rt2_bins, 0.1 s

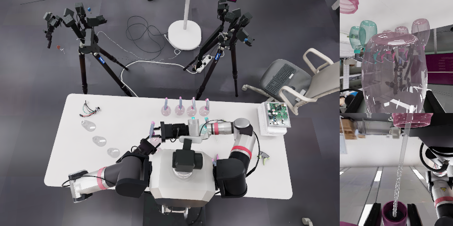R 212 162 383, -13 99 2, -99 -13 1, 30. L 195 162 233, 73 -54 -42, 59 81 0, 70. Camera -6 52 1386, 32 2 -95, 5 -100 0

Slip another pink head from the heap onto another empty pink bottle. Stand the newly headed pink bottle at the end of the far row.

0 127 128 123 128 128 128 255 128 128 128 128 128 128 168
